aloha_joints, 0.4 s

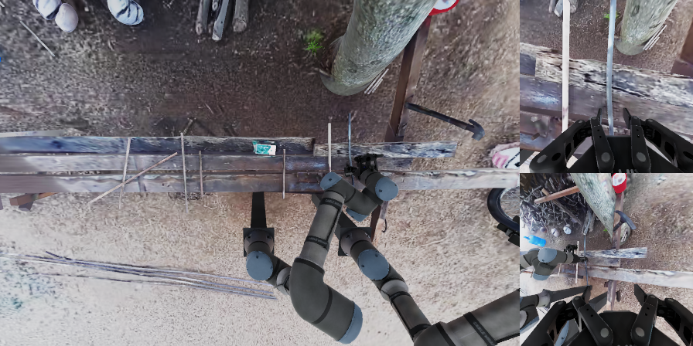R joints -138 -85 -87 -103 119 -53, 288 -575 400, 32 38 -87, 12 -93 -36, 88. L joints -127 -116 -106 -45 94 -47, 410 -199 27, 10 1 -99, 17 -98 0, 47. Camera 618 251 1147, -21 -1 -98, -1 -100 1
[-2.212, -2.019, -1.846, -0.779, 1.637, -0.821, 0.54, -2.408, -1.488, -1.511, -1.795, 2.080, -0.928, 1.00]

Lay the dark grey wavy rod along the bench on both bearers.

[-2.215, -2.028, -1.845, -0.776, 1.644, -0.823, 0.08, -2.408, -1.488, -1.511, -1.795, 2.080, -0.928, 1.00]
